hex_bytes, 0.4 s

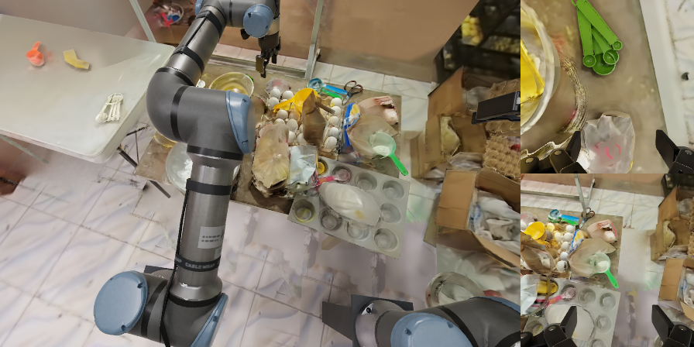R 406 345 266, 7 88 46, 99 0 -14, 87. L 6 664 792, 0 100 0, 50 0 87, 88. Camera 756, -4 89 45, 100 4 0

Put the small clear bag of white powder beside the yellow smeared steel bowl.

8008008008008008000198037F97F5800800800000
